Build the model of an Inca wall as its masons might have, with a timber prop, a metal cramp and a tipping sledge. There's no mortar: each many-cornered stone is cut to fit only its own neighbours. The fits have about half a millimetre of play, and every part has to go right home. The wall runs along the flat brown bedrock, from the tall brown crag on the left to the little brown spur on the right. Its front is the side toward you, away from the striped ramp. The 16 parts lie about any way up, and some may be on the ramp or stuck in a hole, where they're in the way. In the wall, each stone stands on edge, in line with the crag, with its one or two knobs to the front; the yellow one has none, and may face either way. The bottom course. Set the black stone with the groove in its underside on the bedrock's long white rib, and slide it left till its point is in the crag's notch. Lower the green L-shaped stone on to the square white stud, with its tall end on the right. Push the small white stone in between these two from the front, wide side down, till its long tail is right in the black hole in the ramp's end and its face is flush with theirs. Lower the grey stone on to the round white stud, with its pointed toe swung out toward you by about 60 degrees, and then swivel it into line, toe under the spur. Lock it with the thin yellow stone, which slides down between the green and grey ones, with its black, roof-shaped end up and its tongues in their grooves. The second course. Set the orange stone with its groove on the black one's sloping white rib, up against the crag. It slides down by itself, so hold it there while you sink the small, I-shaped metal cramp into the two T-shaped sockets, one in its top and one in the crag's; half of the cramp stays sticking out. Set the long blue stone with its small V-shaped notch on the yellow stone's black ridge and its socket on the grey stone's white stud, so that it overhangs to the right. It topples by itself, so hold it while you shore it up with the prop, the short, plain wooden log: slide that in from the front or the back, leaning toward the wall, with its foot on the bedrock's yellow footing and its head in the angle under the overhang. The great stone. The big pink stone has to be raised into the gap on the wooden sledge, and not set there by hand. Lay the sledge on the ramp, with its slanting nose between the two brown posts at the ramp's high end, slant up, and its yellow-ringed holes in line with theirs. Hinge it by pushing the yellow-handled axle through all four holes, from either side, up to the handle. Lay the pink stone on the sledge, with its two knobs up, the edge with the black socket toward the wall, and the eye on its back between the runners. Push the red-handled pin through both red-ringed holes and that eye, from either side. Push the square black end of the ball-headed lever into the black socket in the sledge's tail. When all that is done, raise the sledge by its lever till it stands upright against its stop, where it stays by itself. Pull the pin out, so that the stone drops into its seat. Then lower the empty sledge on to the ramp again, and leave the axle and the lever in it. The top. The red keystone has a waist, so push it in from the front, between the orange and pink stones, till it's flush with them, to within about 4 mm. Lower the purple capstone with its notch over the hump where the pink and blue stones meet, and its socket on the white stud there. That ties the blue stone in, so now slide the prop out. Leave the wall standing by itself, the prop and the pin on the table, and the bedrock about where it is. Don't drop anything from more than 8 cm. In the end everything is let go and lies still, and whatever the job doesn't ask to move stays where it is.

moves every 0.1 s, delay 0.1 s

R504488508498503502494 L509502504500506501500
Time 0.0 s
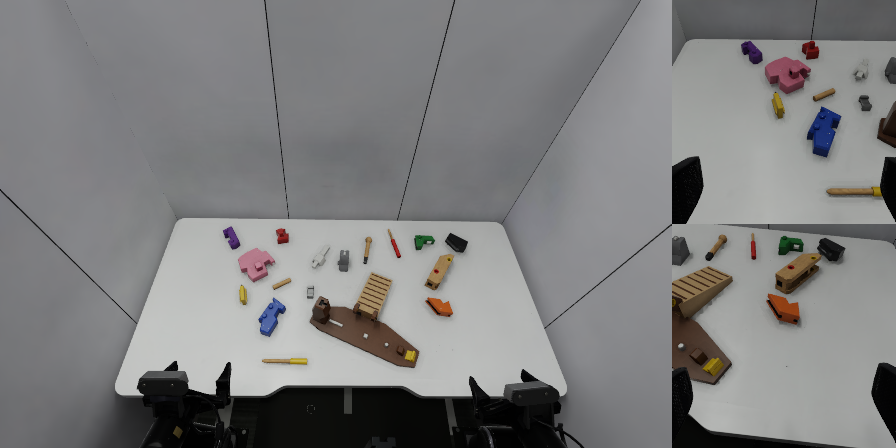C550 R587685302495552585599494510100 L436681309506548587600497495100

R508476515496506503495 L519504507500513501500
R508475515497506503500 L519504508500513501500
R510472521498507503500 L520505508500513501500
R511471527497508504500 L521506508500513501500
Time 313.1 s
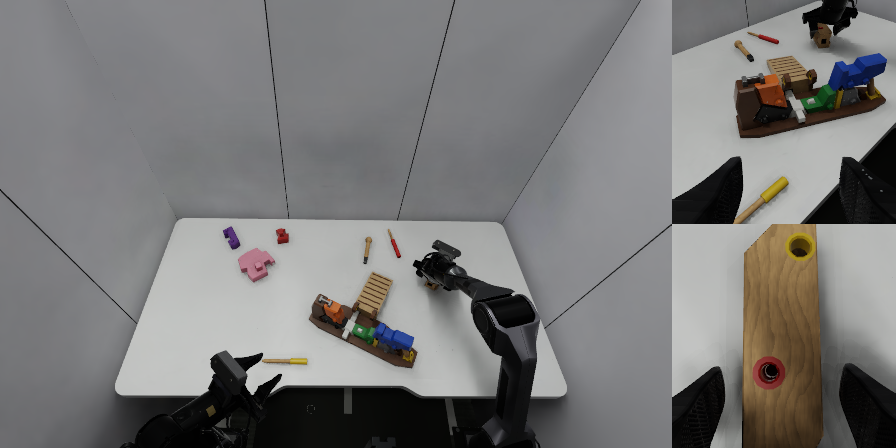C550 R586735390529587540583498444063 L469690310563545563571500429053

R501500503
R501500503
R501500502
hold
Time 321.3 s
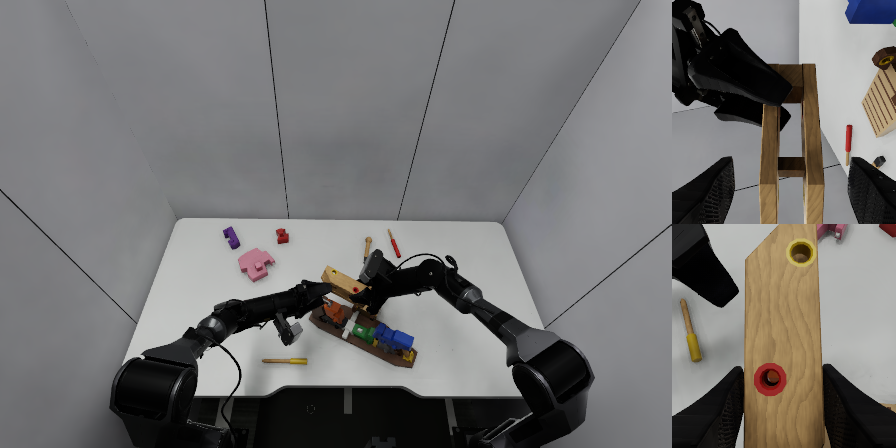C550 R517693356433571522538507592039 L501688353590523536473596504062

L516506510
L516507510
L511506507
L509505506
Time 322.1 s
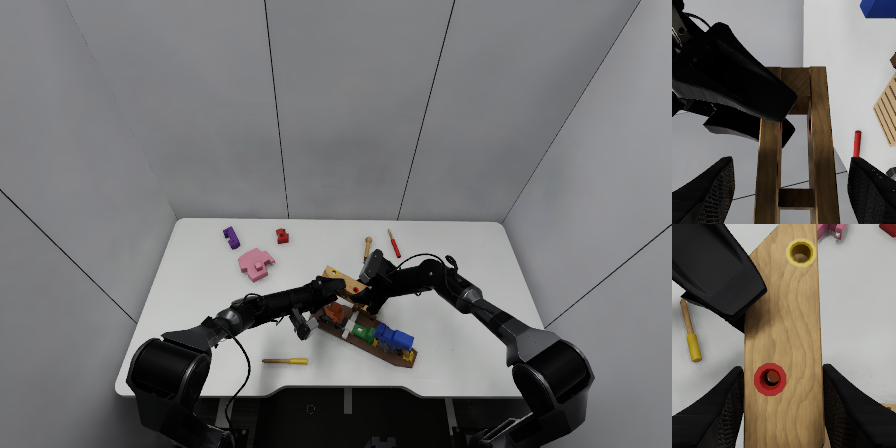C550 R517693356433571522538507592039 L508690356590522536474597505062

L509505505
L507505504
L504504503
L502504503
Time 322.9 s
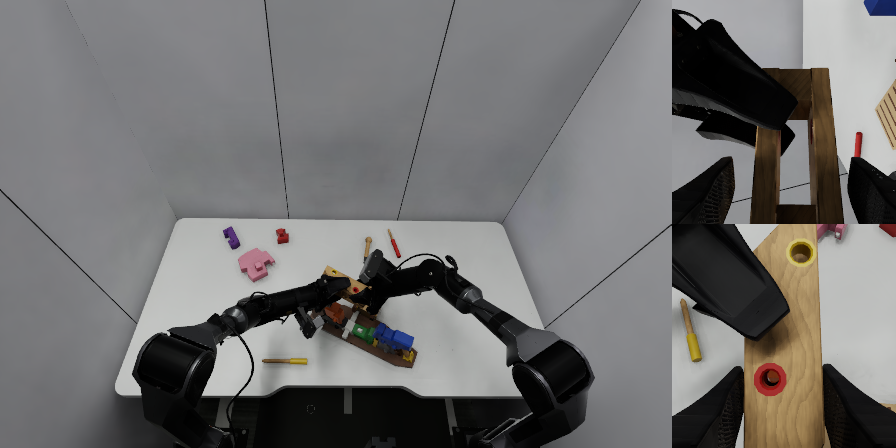C550 R517693356433571522538507592039 L511691358590523537474596505062

L500502501
hold
hold
hold
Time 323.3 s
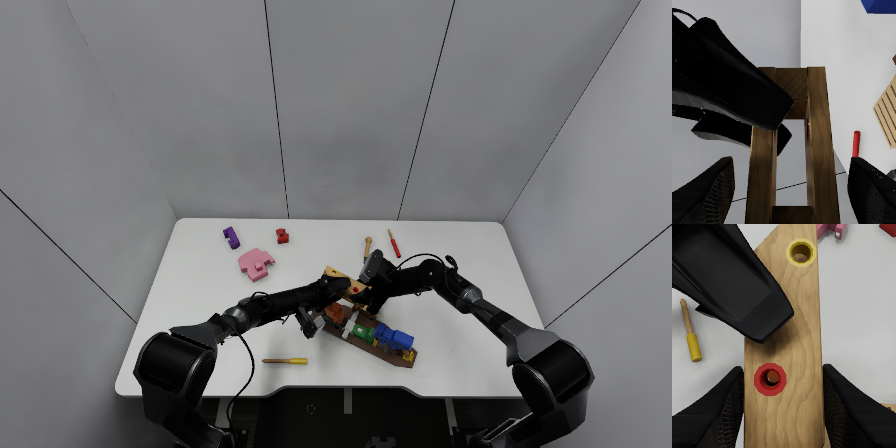C550 R517693356433571522538507592039 L512691358590523537473596504062

hold
L500500500500499500460
L500500500500499500460
L500500499500500500460
L500500499500500500460
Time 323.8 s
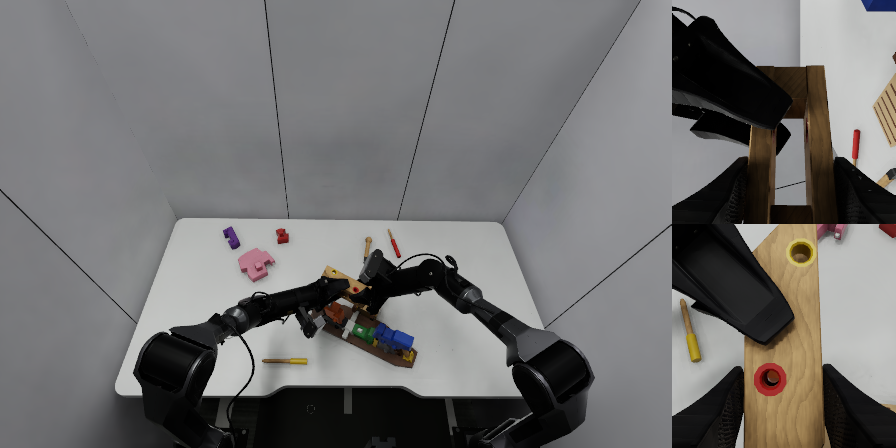C550 R517693356433571523538506592039 L511691358590523538473596505044

L500500499500500500460
L500500499500500500460
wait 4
R500500500499500500524
R500500500500500500524
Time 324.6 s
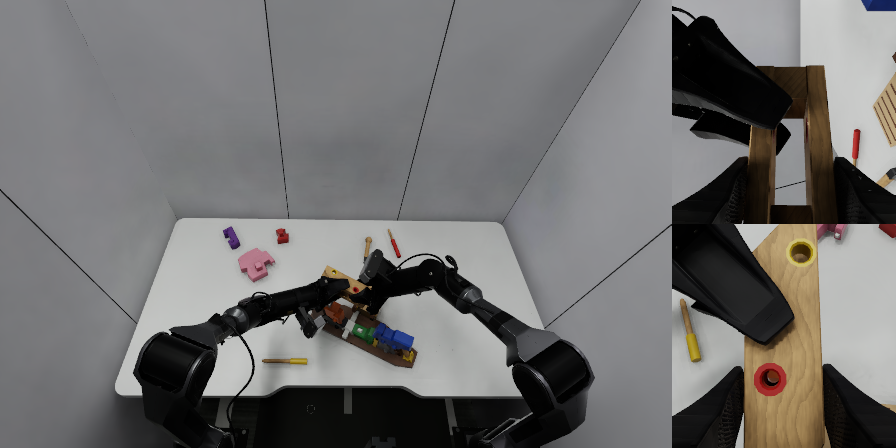C550 R517693356433571523538506592040 L511691358590523538473596505044

R500500500500500500520
hold
hold
hold
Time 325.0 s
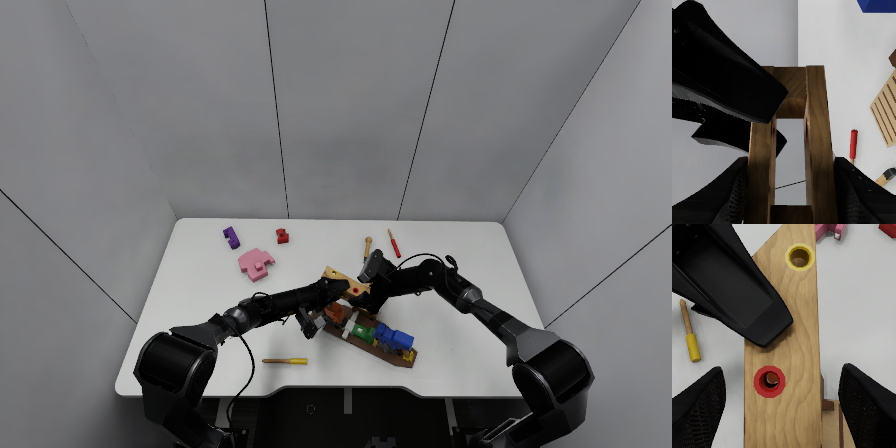C550 R517693356433571523538506592062 L511692358589524538472596504044

hold
R510491497
R519481494
R527474486500501500500 L502500507496497499490
R531472480501503499500 L503501513492493498490
R532475476501504499500 L504502519489491498490
R531482471501506499500 L504504522487490498490
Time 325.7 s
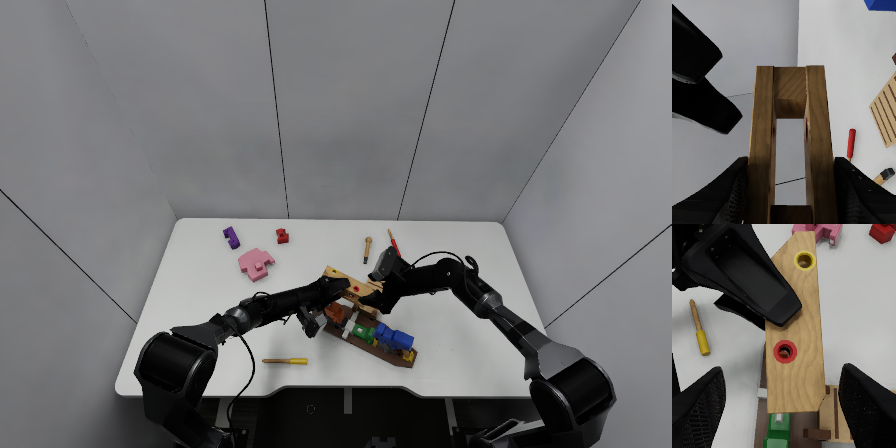C550 R524684352433570525540505592062 L512692360588525540473596499044

R531487467501508499500 L504505522487489498490
R530491465502510499500 L504506521487489498490
R523494475502508499500 L503504516491492499490
R523497477503509500500 L503504516491492498490
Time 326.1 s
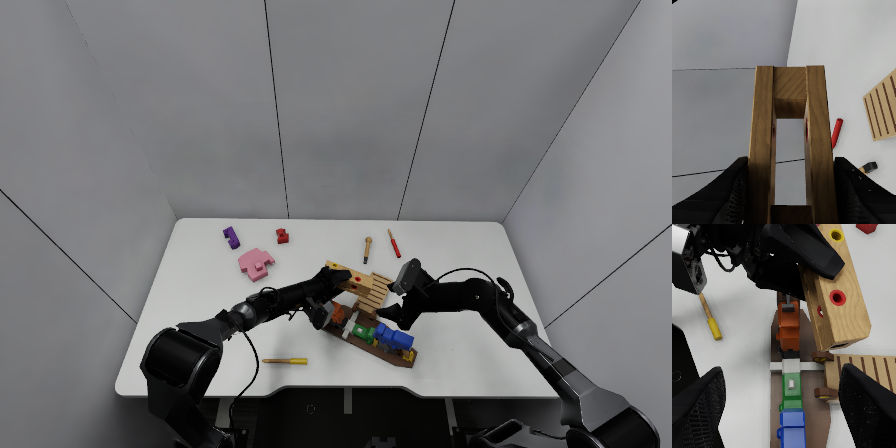C550 R533678341435569532547504588062 L513693366584529546476596484044

R525498474504510501500 L503504516490491498490
R529499469504511501500 L504504518488490497490
R522499478503508501500 L503503515491492498490
R523503478504509502500 L503503514491492497490
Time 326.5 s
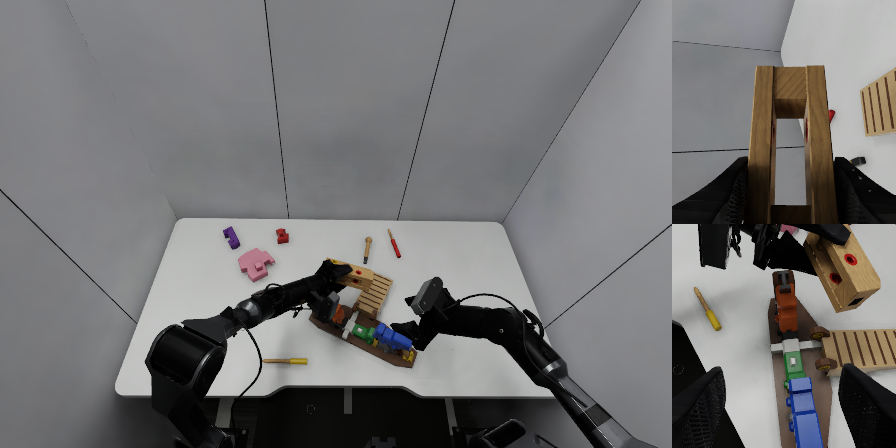C550 R539677333438567540555501584062 L514694369581532550479594474044

R525507476505510503500 L503504514490491497490
R530509471506512503500 L504504516488490497490
R523507480505509502500 L503503513491492498490
R523510482505510503500 L503503512491492497490
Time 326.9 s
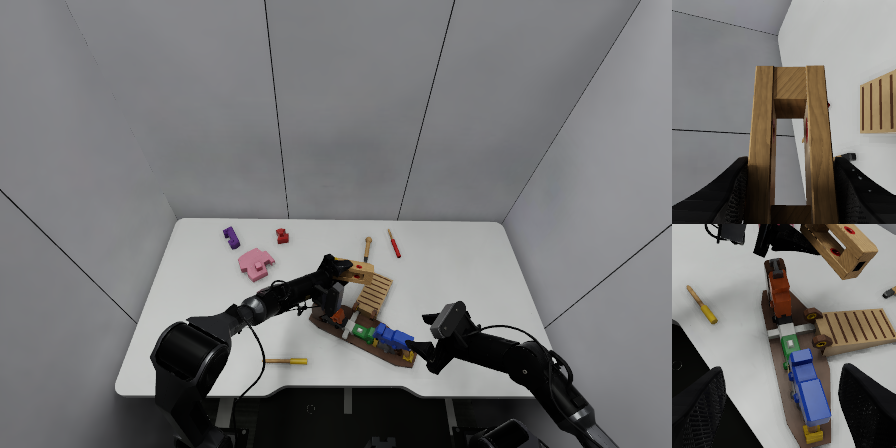C550 R548678323441563550564499577062 L514696374576535554485591461044

R525514480507511505500 L504504513490491496490
R527519478506512506500 L504504514488490496490
R528523480507512508500 L505504515487488495490
R527526483508513509500 L505505515486487495490
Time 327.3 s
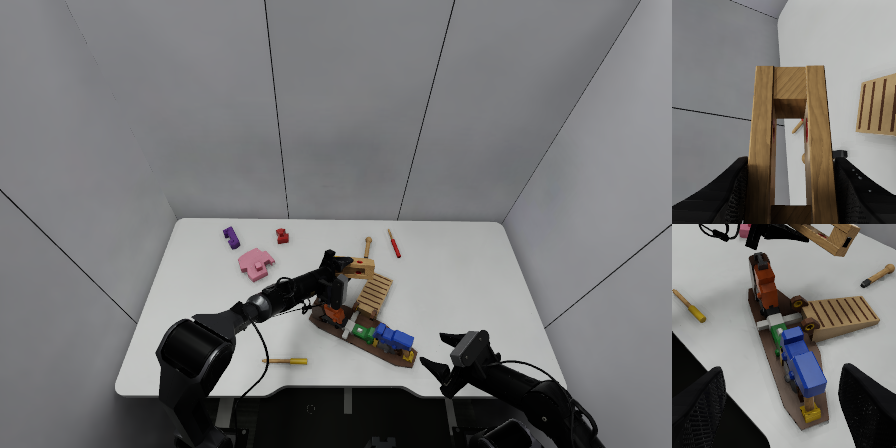C550 R556682315443555561572498569062 L515697377572539557493587451044

R523524488507511508500 L504505512488489495490
R515514495505507506500 L504505512487488495490
R508505500503504503500 L505506513485486494490
R504501503502502501500 L506506513483485493490
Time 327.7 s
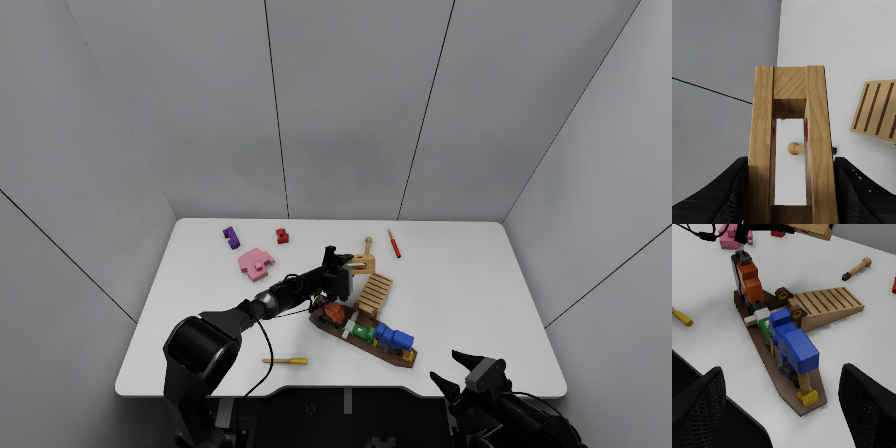C550 R561689310446547570579501561062 L516699380567543560504579439044

R503500503 L506506512483484492490
R502501502 L507507510483484492490
R502501502 L507507508483484492490
R501501502 L510505506484484491490
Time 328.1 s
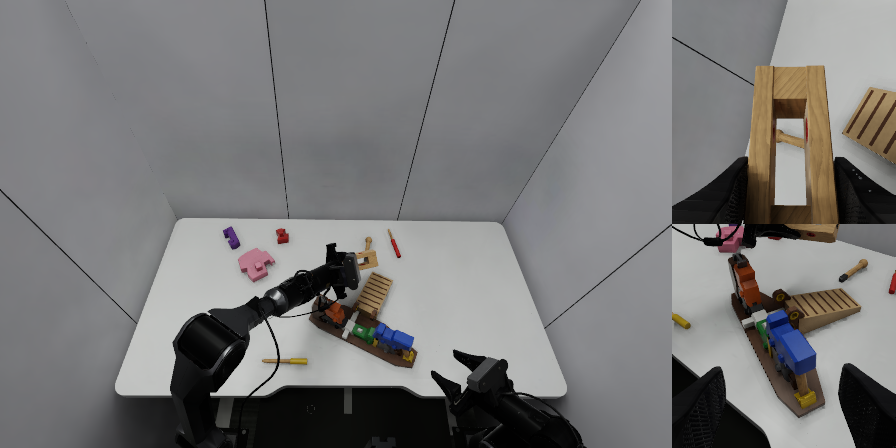C550 R562689310446546570580501561062 L518701383560550563522565427044

L513502505485485489490
L505507504485485494490
L496514502485485500490
L498511502488489499490
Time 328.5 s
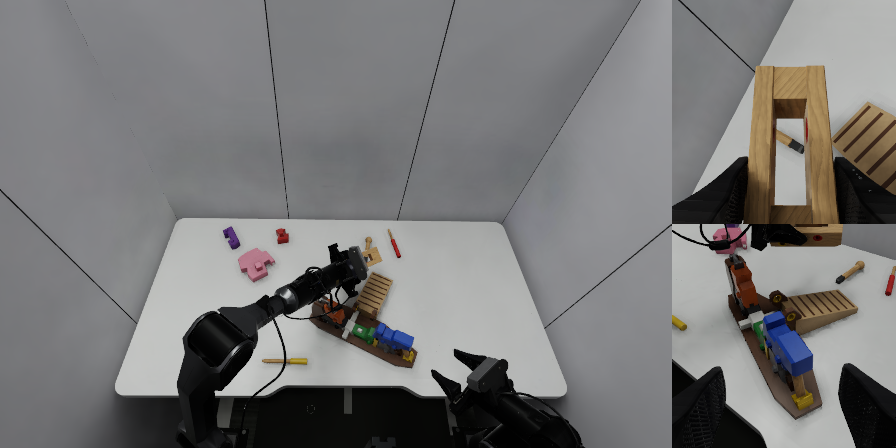C550 R562689311447545571580500560062 L521704384553556563539550423044

L505504501492492495490
L511501500491490492490
L512502499488487492490
L511505497485485492490
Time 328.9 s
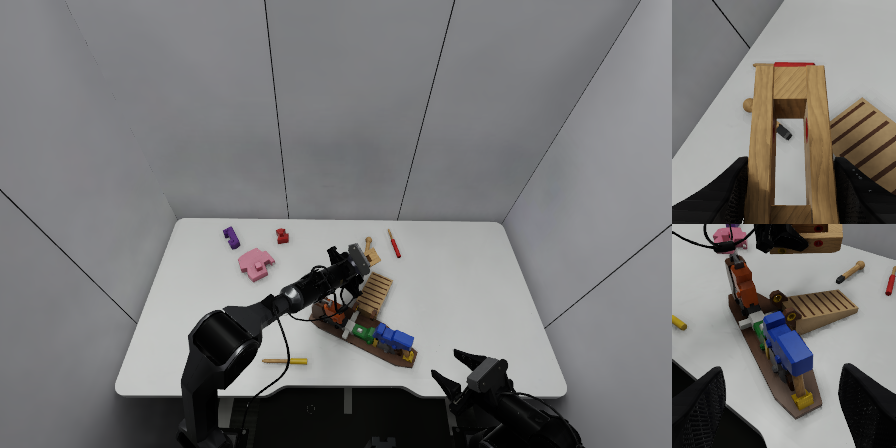C550 R562689311446545571580500560062 L521706384549562562551538423044

L510507496485485494490
L510508494484484494490
L510508492483483493490
L510508490483483493490
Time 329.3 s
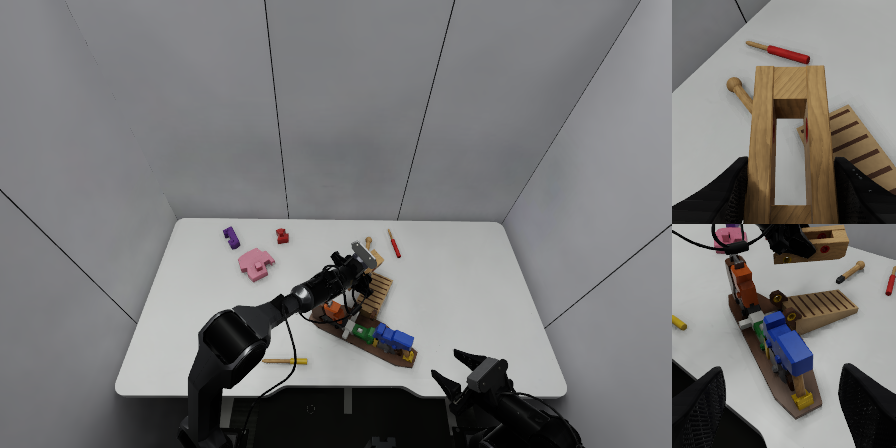C550 R562689311446545571580500560062 L525709381543569559566521428044

L511508489483483493490
L511508487484483494490
L511508485484484494490
L511509484484484495490
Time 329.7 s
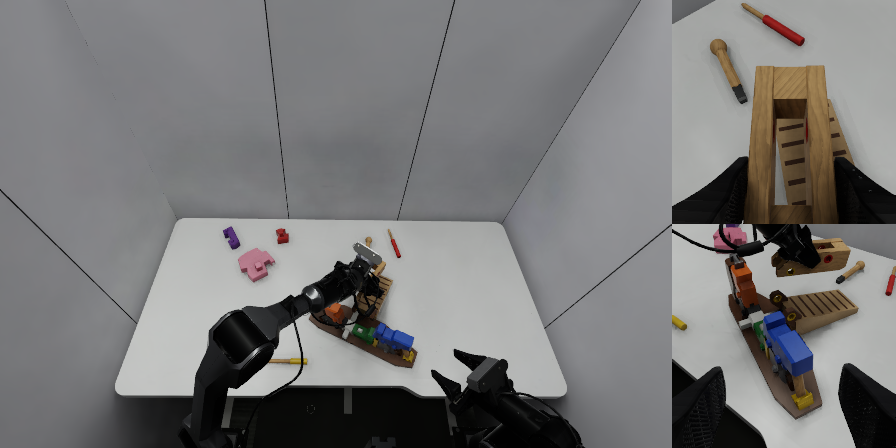C550 R562689311446545571580500560062 L528712377538576553579503439044

L510509485486486496490
L508508487488488497490
L504509492493493499490
L502509496496496500490
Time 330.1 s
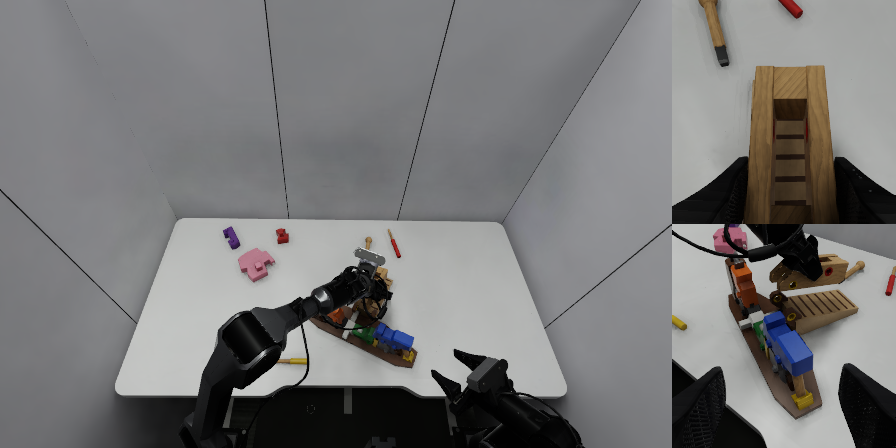C550 R562689311446545571580500560062 L531715371534582546587491452044

L501509498
L500509498
L500509498
L500510498500500500490
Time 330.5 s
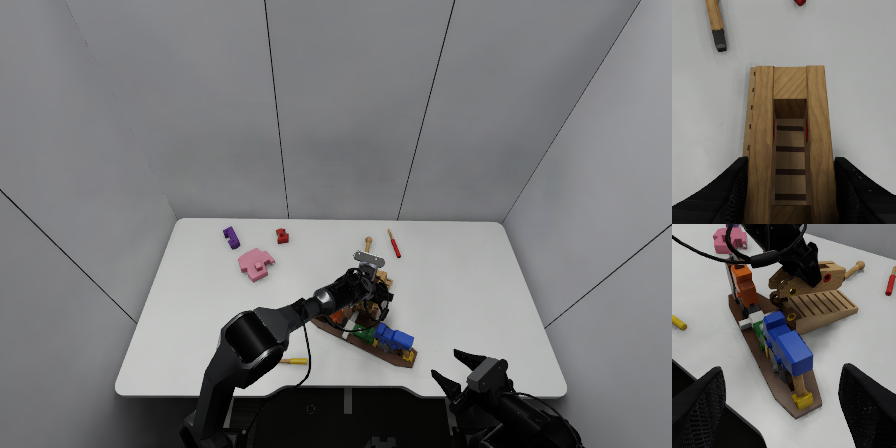C550 R562689311446545571580500560062 L531717370533583545589489456044

L501509499
L501506500
L501503501
hold
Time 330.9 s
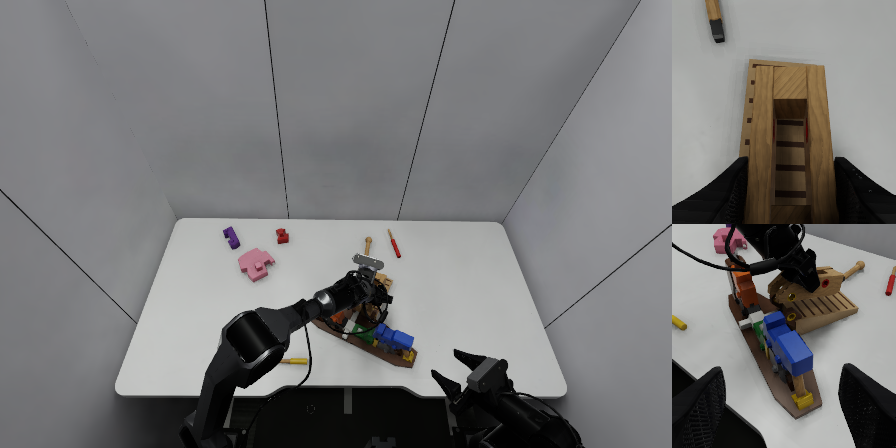C550 R562689311446545571580500560062 L531720370533583544589487457044

hold
hold
hold
hold
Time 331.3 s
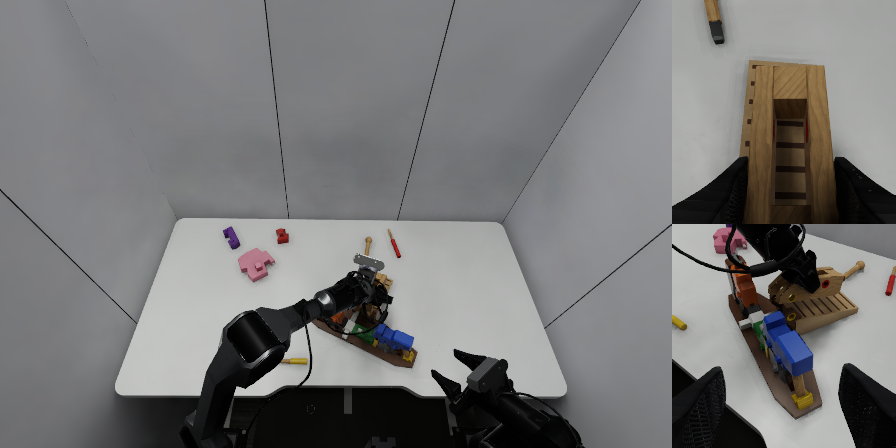C550 R562689311446545571580500560062 L531720370533583545589488456044

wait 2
L500501500
hold
L500502500
L499503499
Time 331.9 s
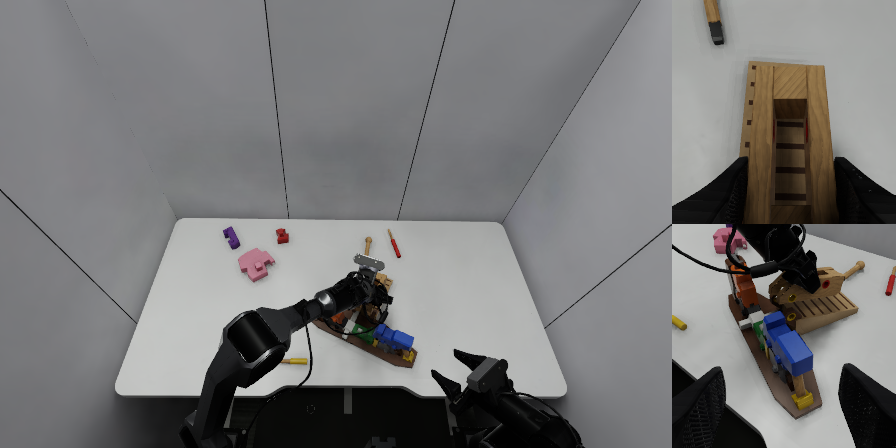C550 R562689311446545571580500560062 L531720370533583545589488456044

L499504499
L499505499
L499505499
L498504500
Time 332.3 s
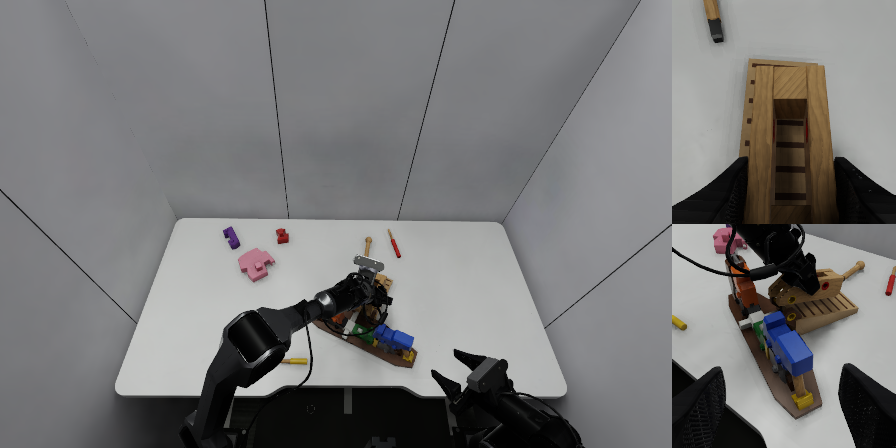C550 R562689311446545571580500560062 L531721370533583545589488456044

L498502500
L497501501
L496501502
L496501502500499501490
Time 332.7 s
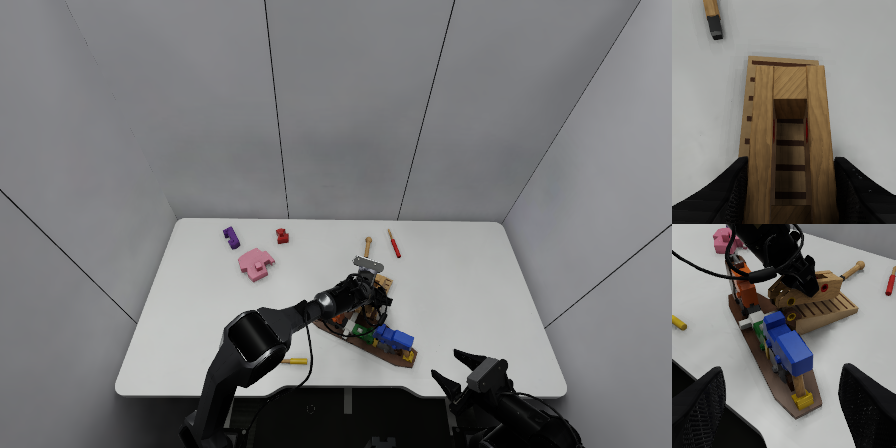C550 R562689311446545571580500560062 L531722369533583545589488455044

L497502501500500503490
L497502501501500504490
L498503500501500505490
L499502500502500506490
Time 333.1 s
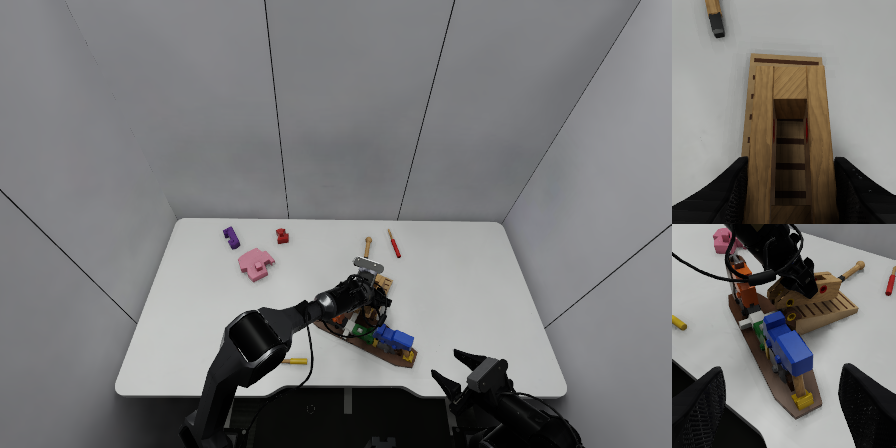C550 R562689311446545571580500560062 L530723369532584545589491455044

L499501500502501506490
L499500501503500506490
L500500501503500505490
L500501501502500504490
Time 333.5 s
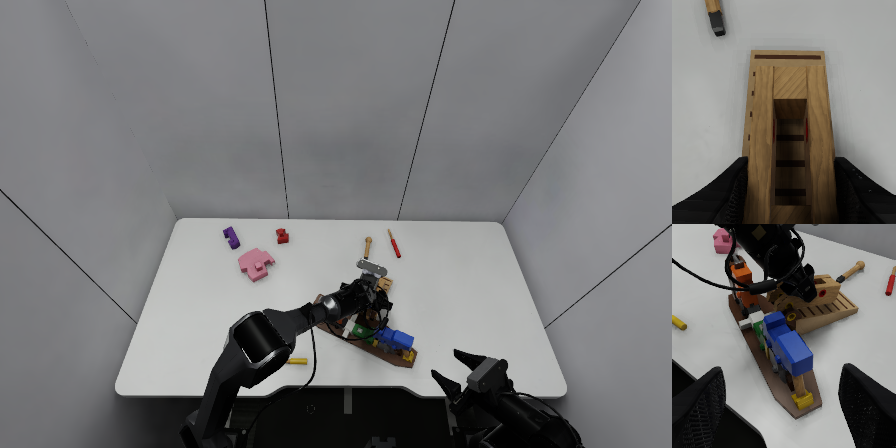C550 R562689311446545571580500560062 L530724369527584547588497453044

L499503500
L499505500
L499505499
L499507499
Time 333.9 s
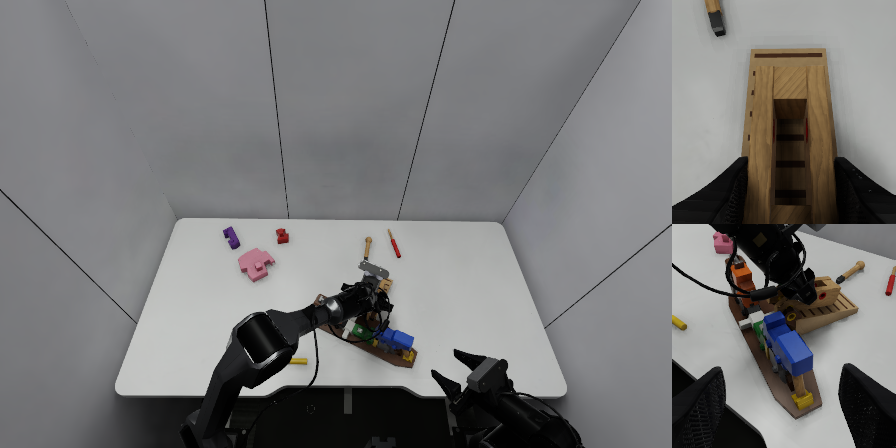C550 R562689311446545571580500560062 L531725369526584548588500453044

L499508498
L499507498
L499505498
L499502499
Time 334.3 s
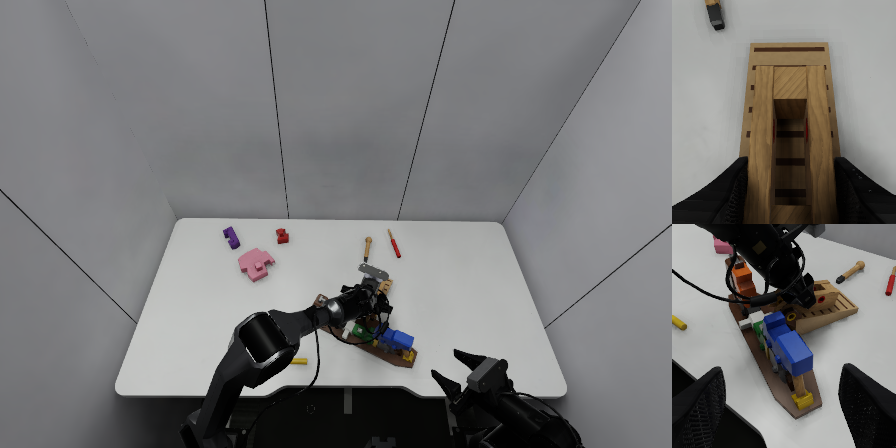C550 R562689311446545571580500560062 L530727369525584548588500453044

hold
hold
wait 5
L500501499500500500524
L500501499500500500524
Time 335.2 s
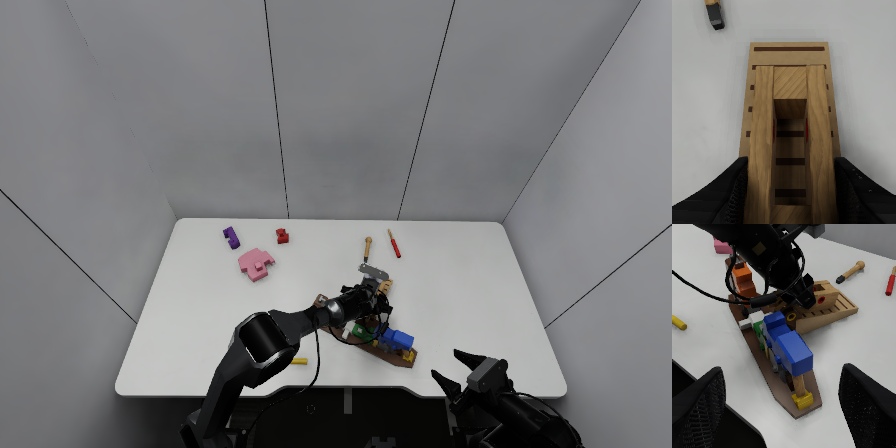C550 R562689311446545571580500560062 L530727369525584548588500453046

L500501500500500500519
L499500501
hold
hold
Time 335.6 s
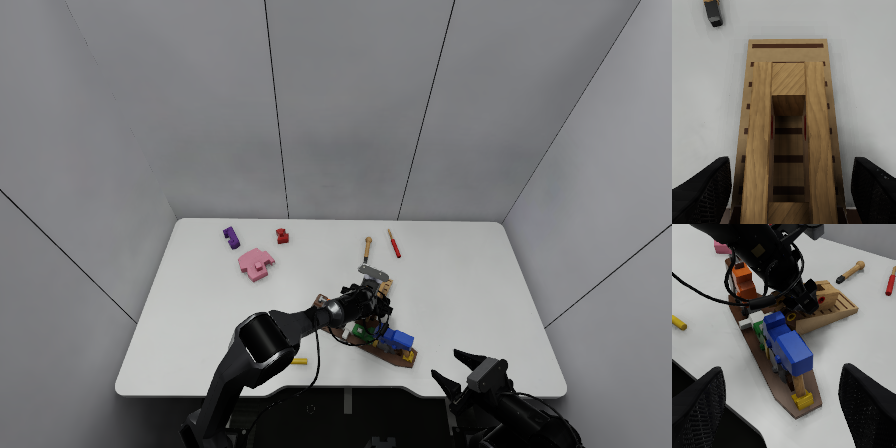C550 R562689311446545571580500560062 L530728368525584548588500453066

hold
L496489494
L493478487
L484462480499497499500
L478452476499495498500
L464453478496489494500
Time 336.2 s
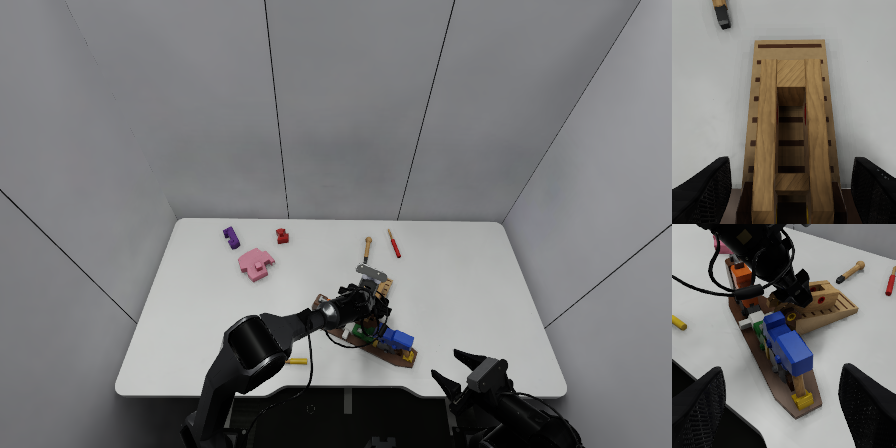C550 R562689311446545571580500560062 L528721364526584549589500454066

L453457482494485491500
L450469485493482490500
L451479488492480490500
L463488491493484492500
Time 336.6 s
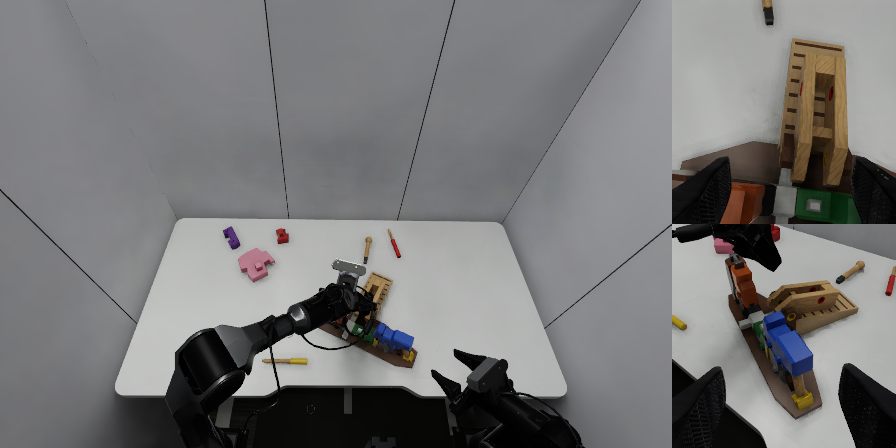C550 R562689311446545571580500560062 L517708359527583549593491465066

L465496491491484493500
L464502490490482493500
L462508489488479493500
L463511488487478493500
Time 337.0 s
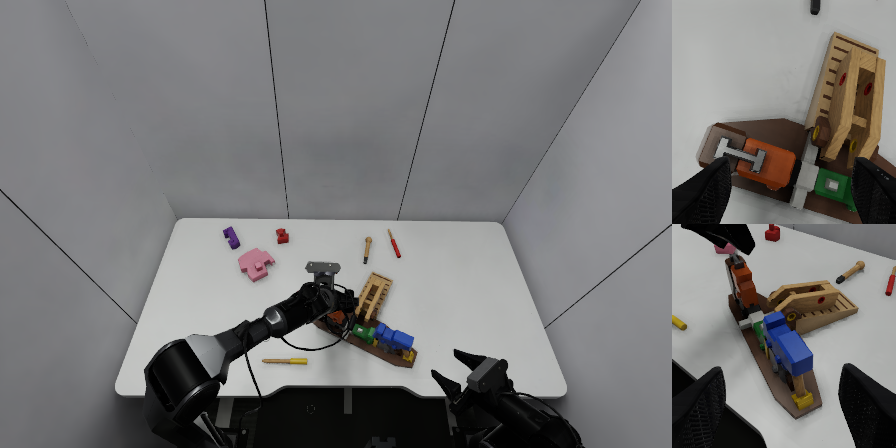C550 R562689311446545571580500560062 L503706356525585546597479486066

L466512488487478493500
L468513487486479493500
L470514487486479493500
L472515486486479494500
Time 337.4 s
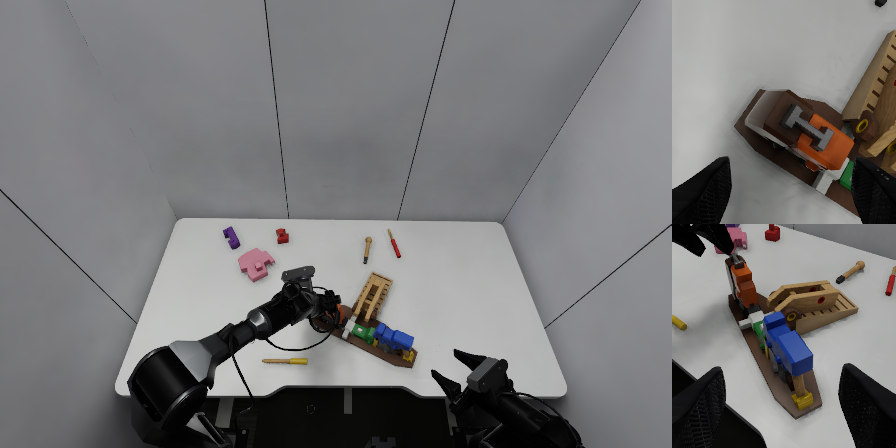C550 R562689311446545571580500560062 L492710352521589540595472512066

L474515486487478494500
L474515485487478494500
L476514485487478494500
L477514484487478494500
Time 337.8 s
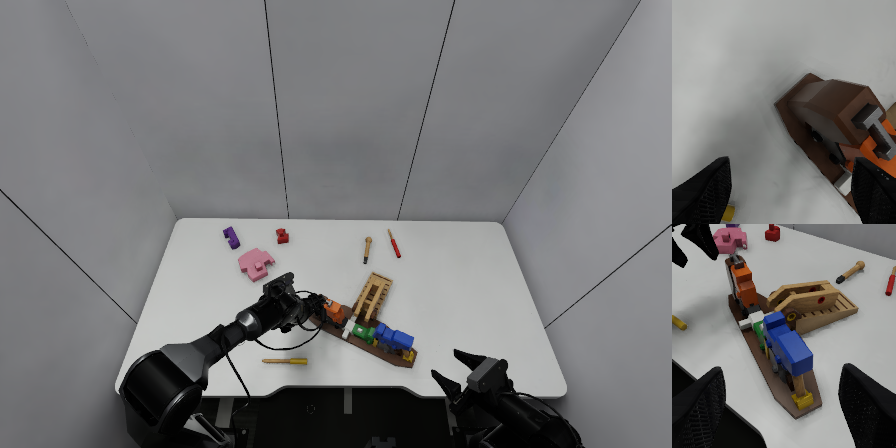C550 R562689311446545571580500560062 L484715348518593532587470538066

L479514483486478494500
L480514483486478494500
L481514482487478494500
L482513482487478494500
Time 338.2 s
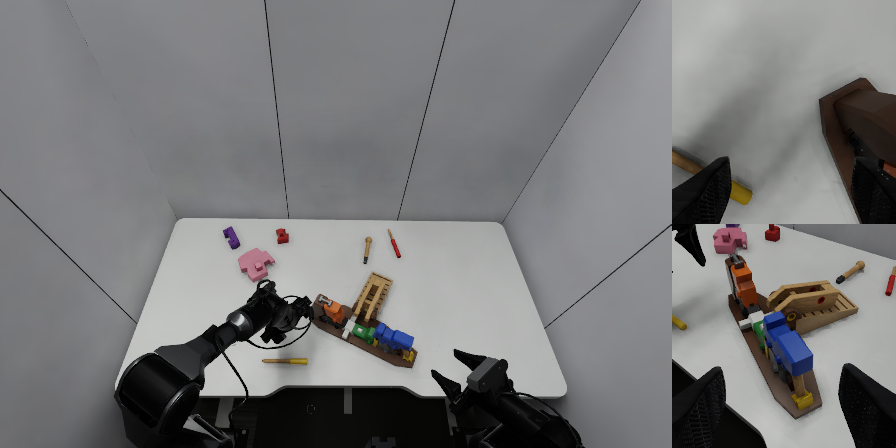C550 R562689311446545571580500560062 L477720344517596523574472562066

L484512482487478495500
L485512482487478495500
L486511481487478494500
L487511481487478494500
